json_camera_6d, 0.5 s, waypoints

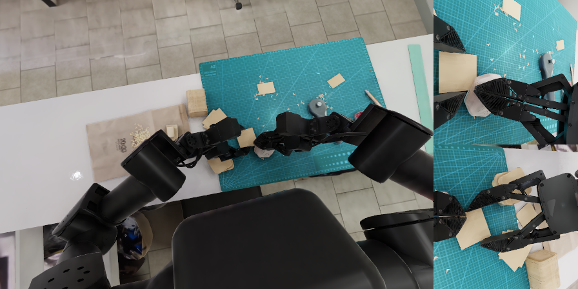R 132 -5 681, -58 13 80, 4 -98 19, 0. L 87 -18 706, 69 -10 71, 31 94 -17, 58. Camera 719, 0 -18 -98
{"right": {"position": [0.132, -0.005, 0.681], "rotation": [-0.814, -0.145, -0.563, 0.044, -0.981, 0.189], "gripper": 0.000}, "left": {"position": [0.087, -0.018, 0.706], "rotation": [0.649, -0.338, -0.682, 0.311, 0.936, -0.167], "gripper": 0.058}}

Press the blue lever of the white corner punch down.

{"right": {"position": [0.132, -0.009, 0.669], "rotation": [-0.810, -0.140, -0.569, 0.042, -0.982, 0.183], "gripper": 0.001}, "left": {"position": [0.059, -0.031, 0.688], "rotation": [0.651, -0.345, -0.676, 0.317, 0.933, -0.170], "gripper": 0.054}}
